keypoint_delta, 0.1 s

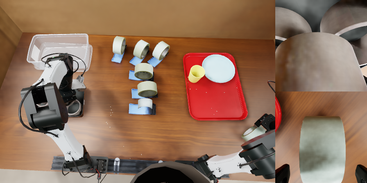R 552 798 143, 3 100 1, 62 -1 -78, 72. L -368 824 317, -35 90 -25, 57 0 -82, 80. Camera 908, 0 92 39, 100 0 0

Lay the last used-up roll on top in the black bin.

R501509500491501501497501493 L500500500477500533523500467
